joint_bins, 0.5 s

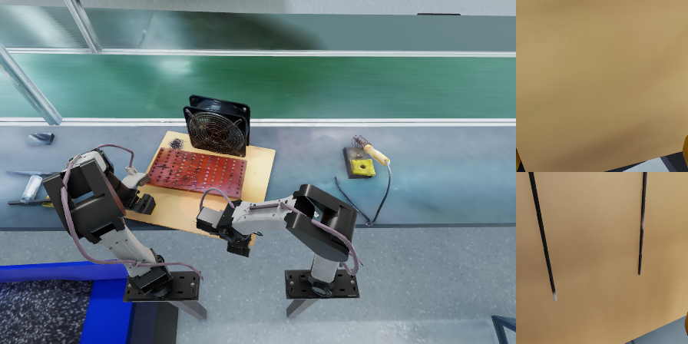R joints 67 97 51 -46 25 -7, 162 -14 15, 37 -18 -91, 89 -23 40, 94. L joints 32 102 61 -60 10 49, 232 343 24, -7 -23 -97, -28 -93 24, 94. Camera -160 -25 872, 53 -3 -85, -2 -100 2

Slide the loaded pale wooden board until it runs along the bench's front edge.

81 99 102 156 120 61 255 102 107 106 141 138 79 255
